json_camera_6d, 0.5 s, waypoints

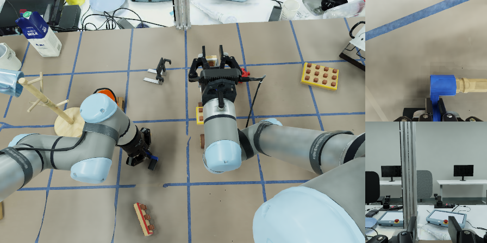R 81 -193 636, -3 -91 42, 100 -5 -3, 43. L -118 113 794, 25 47 85, 33 -86 38, 10. Camera 802, -5 -42 -91
{"right": {"position": [0.081, -0.193, 0.636], "rotation": [-0.049, -0.421, -0.906, 0.998, -0.045, -0.033], "gripper": 0.043}, "left": {"position": [-0.118, 0.113, 0.794], "rotation": [-0.912, -0.182, 0.368, 0.328, -0.863, 0.384], "gripper": 0.010}}

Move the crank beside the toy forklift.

{"right": {"position": [0.081, -0.193, 0.636], "rotation": [-0.049, -0.421, -0.906, 0.998, -0.045, -0.033], "gripper": 0.043}, "left": {"position": [-0.116, 0.117, 0.801], "rotation": [-0.924, -0.184, 0.336, 0.316, -0.863, 0.395], "gripper": 0.000}}
